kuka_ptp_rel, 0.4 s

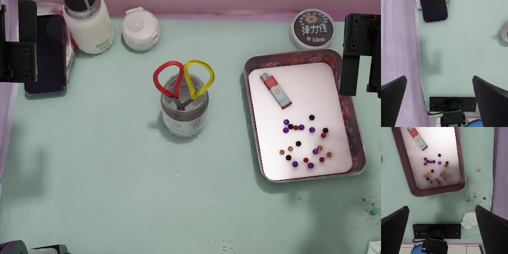R joints -12 85 107 -85 -6 -9, 280 -257 300, 47 2 -88, -1 -100 -3, 87. L joints 11 86 111 -87 4 10, 281 260 309, 48 1 -87, 0 -100 -1, 87. Camera -1 -12 954, 30 1 -95, 4 -100 0

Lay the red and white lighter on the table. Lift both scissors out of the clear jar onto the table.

R: PTP_REL {A1 2.78, A2 0.50, A3 -5.74, A4 4.83, A5 -0.03, A6 -1.81}
R: GRIP(42.5)
L: PTP_REL {A1 -5.69, A2 -5.94, A3 -10.15, A4 7.65, A5 -2.76, A6 -5.86}
L: GRIP(43.8)
